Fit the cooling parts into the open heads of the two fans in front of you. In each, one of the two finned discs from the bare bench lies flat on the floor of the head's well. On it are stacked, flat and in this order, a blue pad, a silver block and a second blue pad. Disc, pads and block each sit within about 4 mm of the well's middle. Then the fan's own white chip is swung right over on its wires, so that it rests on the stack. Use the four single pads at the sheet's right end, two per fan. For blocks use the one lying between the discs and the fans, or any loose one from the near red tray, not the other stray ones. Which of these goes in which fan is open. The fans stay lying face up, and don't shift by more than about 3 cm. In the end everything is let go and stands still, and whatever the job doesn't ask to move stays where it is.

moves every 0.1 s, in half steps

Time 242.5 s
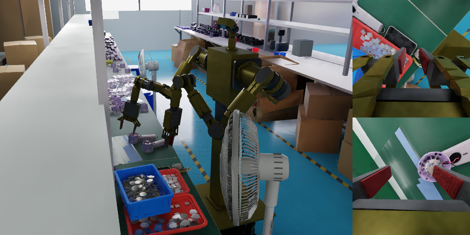C520 R420703741475597505594525478081e481647793 L489682645486599508565503576027e547645604

R498504499
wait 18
R500498500
R500494500
R500492500
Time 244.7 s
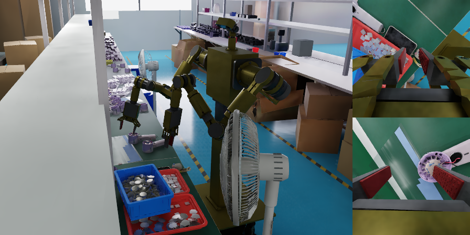C520 R420703741476597505594525478081e481647793 L489682645486599508565503576027e547645604

R500492500
R500490500
R500490500
R499474502
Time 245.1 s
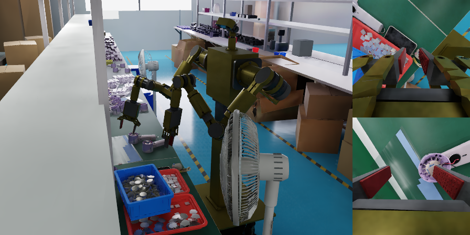C520 R420702741476597506594525478081e480646793 L489682645486599508565503576027e547645604

R499458502
R491452524502486494500
R486452550504472489500
R483450566504468489500
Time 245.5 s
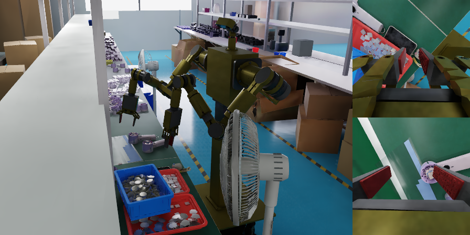C520 R419692748481598505598519492081e476641797 L489682645486599508565503576027e547645604

R483452564504466489500
R483456566501468490500
R483456564501468490500
R488474538502482494500
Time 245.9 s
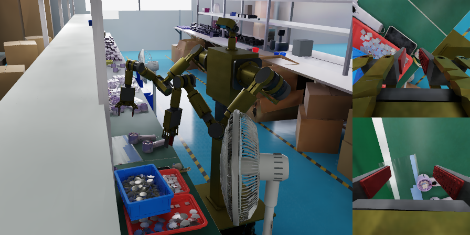C520 R417684759488599502598512515081e470635806 L489682645486599508565503576027e547645604

R494490511
hold
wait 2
R500500500501496498500e498496499
R500498500500484494500e494490498
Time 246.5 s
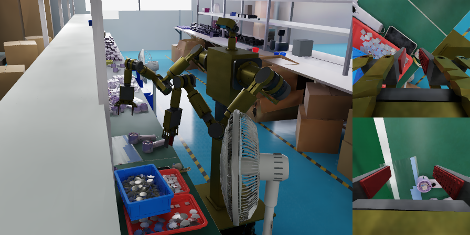C520 R416683762489599503598510520081e469633807 L489682645486599508565503576027e547645604

R499498502501472490500e493484495
R500496500500464487500e489478494
R501494498498462487500e489478494
R501494498498468489500e491480495
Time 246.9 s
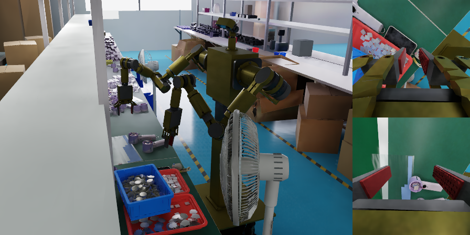C520 R416682762497600501590502544081e467629806 L489682645486599508565503576027e547645604

R501496498498480493500e494488498
R500498500499492497500e498496499
hold
hold
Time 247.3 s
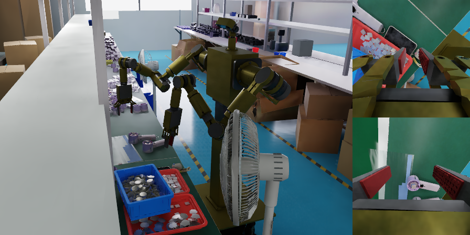C520 R416682762499600500587500549081e467628805 L489682645486599508565503576027e547645604

hold
hold
hold
hold
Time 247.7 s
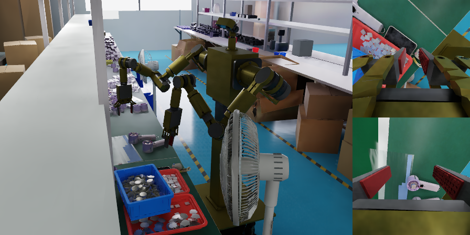C520 R416682762499600500587500550081e467628805 L489682645486599508565503576027e547645604

hold
hold
hold
hold
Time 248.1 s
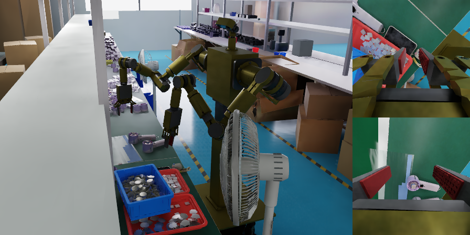C520 R416682762499600500587500550081e467628805 L489682645486599508565503576027e547645604

hold
hold
hold
hold
